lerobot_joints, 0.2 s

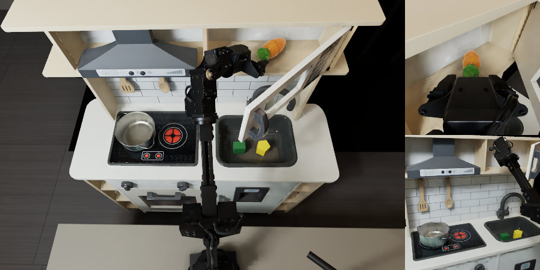R joints -1 12 -47 -44 76 39, 397 -115 311, 59 -69 -42, -76 -65 0, 47. Camera 0 -1 736, 46 1 -89, -6 -100 -4
{"j1.pos": -1.1, "j2.pos": 12.0, "j3.pos": -47.4, "j4.pos": -44.2, "j5.pos": 75.9, "j6.pos": 39.0, "grip.pos": 90}

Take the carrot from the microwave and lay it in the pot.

{"j1.pos": -3.4, "j2.pos": 15.0, "j3.pos": -49.0, "j4.pos": -42.6, "j5.pos": 74.1, "j6.pos": 37.7, "grip.pos": 92}
